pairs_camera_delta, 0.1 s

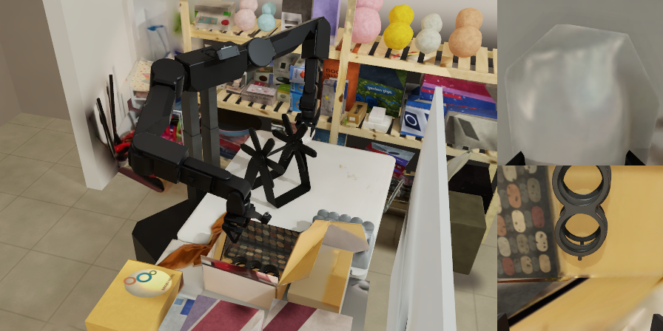R -31 218 1571, -1 82 57, -37 52 -77, 77. L 267 -146 2259, -1 82 57, -95 -18 25, 47. Base. Camera 1233, 0 -83 -56

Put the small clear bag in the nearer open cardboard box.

R: position x=+0 y=+0 z=+0 rotation rx=+0.0 ry=-0.1 rz=+0.0 grip=+1 | L: position x=+1 y=-1 z=-1 rotation rx=-0.1 ry=-0.1 rz=-0.3 grip=-11 | base forward=+0 left=+0 turn_left=+0.0
